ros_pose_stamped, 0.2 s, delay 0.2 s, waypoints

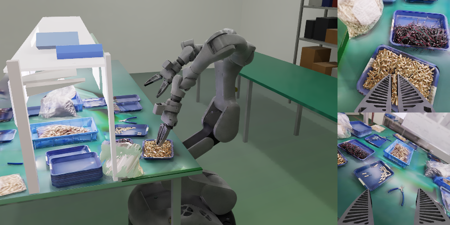R 366 -260 216, 76 2 -64, 34 -86 37, 119. L 456 169 57, 37 3 -93, 8 -100 0, 14. Camera 948 1693 812, -32 -88 -34, -94 34 0
right_pose: {position: {x: 0.3659, y: -0.2598, z: 0.2164}, orientation: {x: 0.874, y: 0.242, z: 0.410, w: 0.100}}
right_gripper: {position: 0.1186}
left_pose: {position: {x: 0.4557, y: 0.1687, z: 0.0572}, orientation: {x: -0.981, y: -0.041, z: -0.188, w: 0.008}}
left_gripper: {position: 0.0139}

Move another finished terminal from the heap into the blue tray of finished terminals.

left_pose: {position: {x: 0.4602, y: 0.1692, z: 0.0512}, orientation: {x: -0.981, y: -0.039, z: -0.191, w: 0.010}}
left_gripper: {position: 0.0149}
